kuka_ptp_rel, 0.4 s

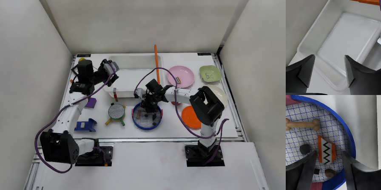R joints 43 108 66 -21 -19 -32, 275 -1 28, 10 52 -85, 98 -19 0, 48. L joints -6 69 59 -13 36 40, 362 183 276, 68 -67 -31, -73 -55 -41, 57. Camera -201 36 959, 52 0 -85, -1 -100 0

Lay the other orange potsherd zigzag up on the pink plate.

R: PTP_REL {A1 0.02, A2 -0.07, A3 -0.04, A4 -0.10, A5 0.03, A6 0.02}
R: GRIP(48.8)
L: GRIP(57.2)
